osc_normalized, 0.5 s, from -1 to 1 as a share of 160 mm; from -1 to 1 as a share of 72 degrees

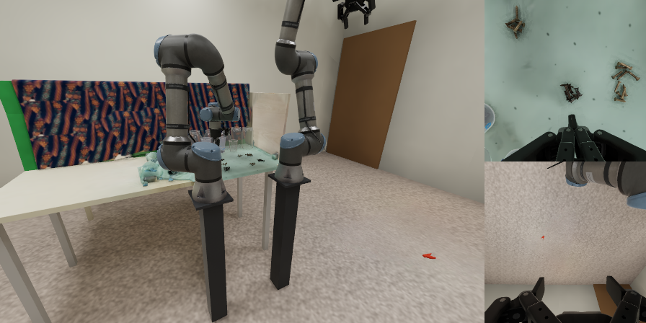R -46 -485 715, 9 -47 -88, 99 11 5, 88. L 446 34 49, 0 0 -100, -85 53 0, 0. Camera -757 422 445, 85 -41 -34, -43 -90 0

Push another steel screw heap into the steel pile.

[0.000, 0.000, 0.000, 0.000, 0.000, 0.000, -1.00, -0.014, -0.020, -0.135, 0.000, 0.000, 0.000, 0.99]
